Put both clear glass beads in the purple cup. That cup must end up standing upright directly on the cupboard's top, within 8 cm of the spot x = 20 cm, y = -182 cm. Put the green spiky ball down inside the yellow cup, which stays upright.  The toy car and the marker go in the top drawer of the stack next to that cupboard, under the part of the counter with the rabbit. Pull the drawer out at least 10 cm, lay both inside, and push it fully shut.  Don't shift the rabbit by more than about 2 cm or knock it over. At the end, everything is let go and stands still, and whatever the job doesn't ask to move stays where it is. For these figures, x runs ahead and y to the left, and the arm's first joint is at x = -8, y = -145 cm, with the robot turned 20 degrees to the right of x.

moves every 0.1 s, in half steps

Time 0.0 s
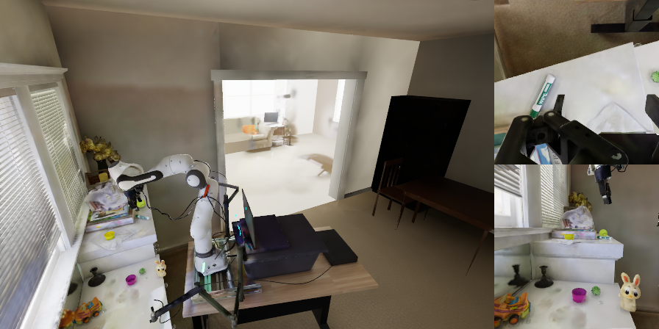C522 R323707576516596522519519404088e431636552

R508524516488504493468
R514546534478508488468
R519556540472510487472
R523566550466512484481
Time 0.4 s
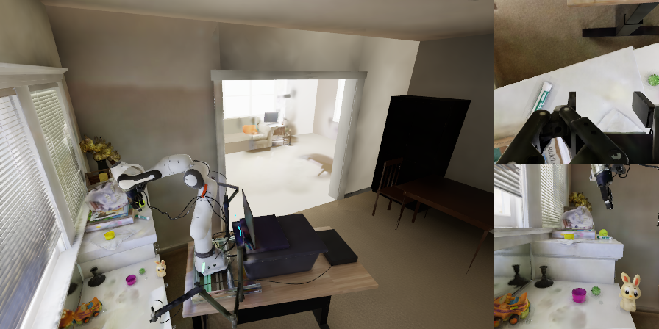C522 R325712579520597516517513402066e429636553

R525570550463512483491
R523564542464510485500
R525566543462510486500
R526566540461510487500
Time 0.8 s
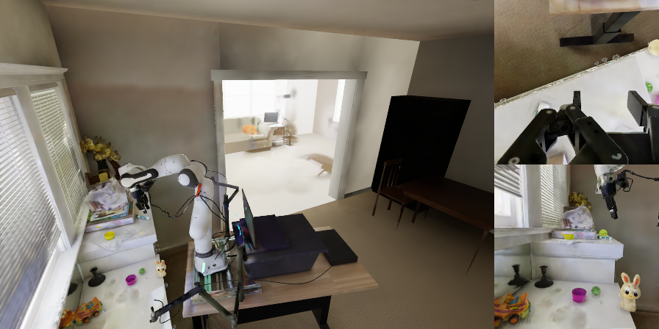C522 R329723587528596496510493401056e422637555

R527560538464510488500
R529562538462510489500
R532564539462512489500
R530560535463512491500
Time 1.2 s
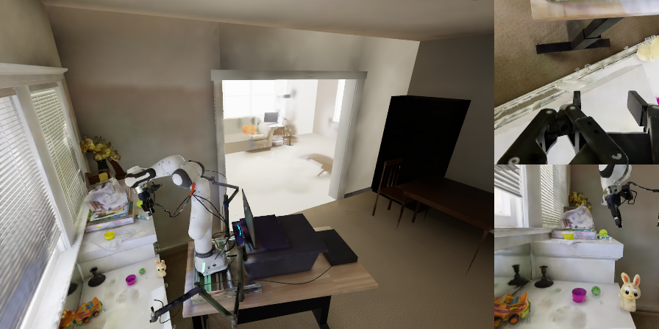C522 R333733592532593481504478403056e416638558

R531564537461512492500
R530566535460512493500
R529564534461512494500
R529566534462514496500
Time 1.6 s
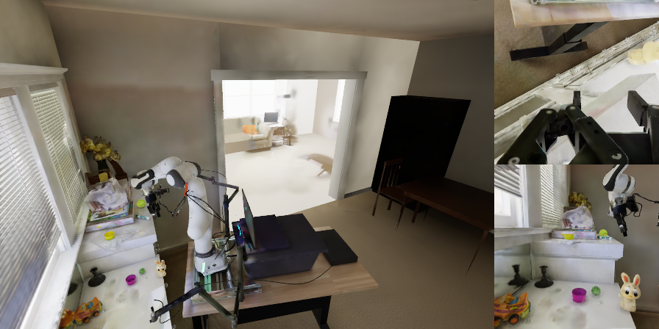C522 R340745598533586460495459409056e406640562

R527568535461514499500
R526568533461514499500
R524570530462514501500
R523574528461516502500
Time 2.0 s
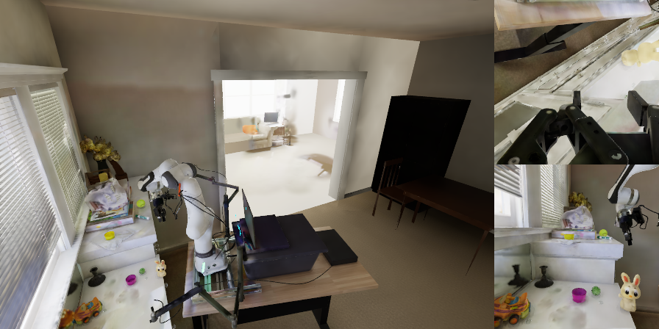C522 R346757602530577444488444418056e397645568

R521576525462516503500
R520580520462516503500
R519582519463516505500
R515584516464516507500
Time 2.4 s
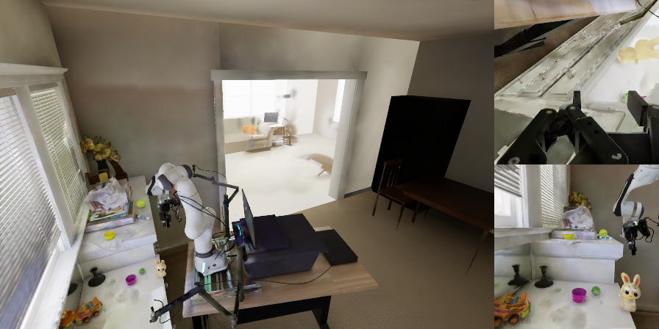C522 R351770604523567429482431430056e388652575

R506558513473510506500
R503558508471510507500
R499562503469510508500
R500572500468514509500
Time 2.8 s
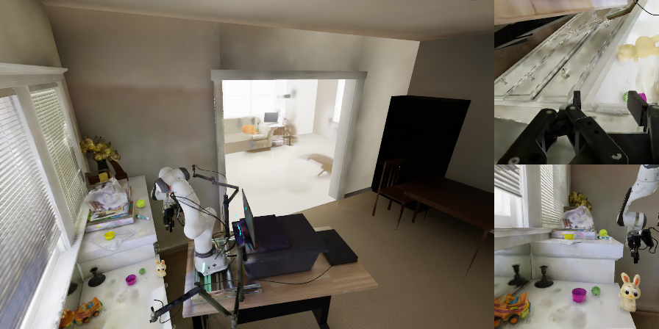C522 R353781605518558420480423440056e382661583

R499562503472512508500
R501568497472512508500
R496570493470510510500
R494576487469510511500
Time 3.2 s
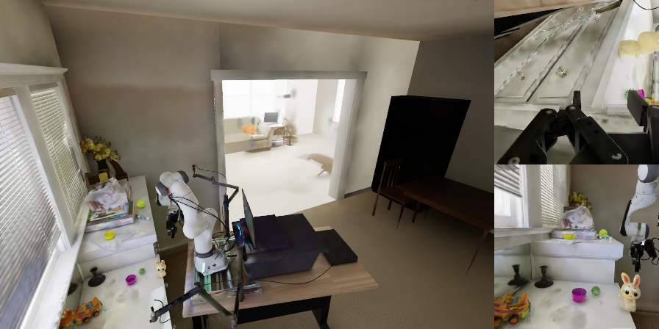C522 R356793603512548413479416451056e377670590

R492562491475508509500
R491566487475508509500
R489568483475508509500
R485574476472508511500
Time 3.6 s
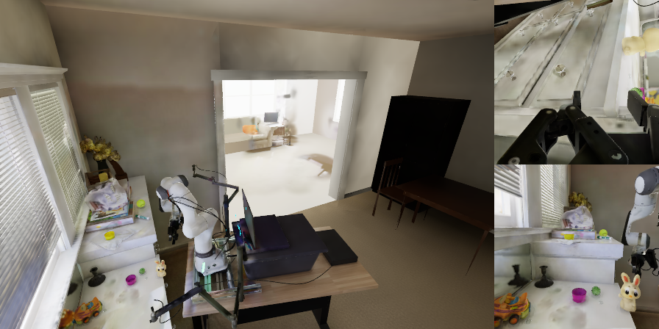C522 R356803600508540409479411459056e375680596

R486560483475506509500
R486562478475506509500
R483564473476506511500
R481570467476506511500
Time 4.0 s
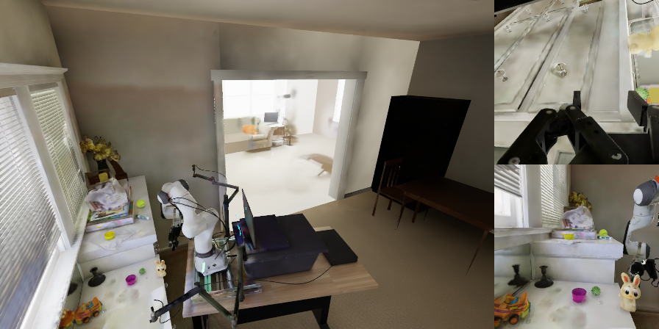C522 R356815595505530405481407470056e373693602

R483556473479504509500
R484558468479504509500
R483558463478504510500
R482562457476504511500
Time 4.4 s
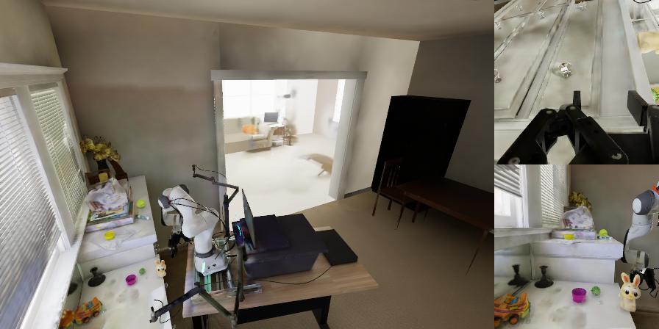C522 R356825588504522403483404477056e372704605

R484550468480504510500
R487552461480506510500
R489552457479506511500
R491556449477506512500
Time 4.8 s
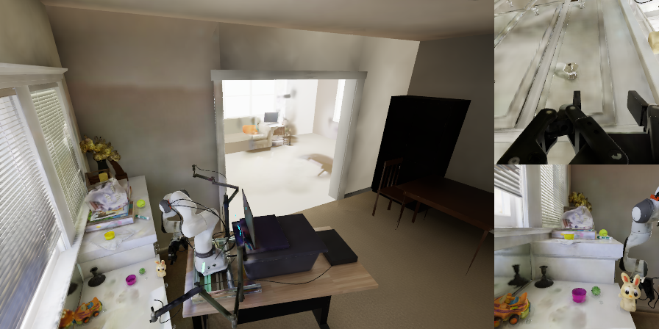C522 R356834580504515401486402485056e371714606

R490544459480506510500
R496544453480506510500
R498544449480508510500
R499544443479508511500
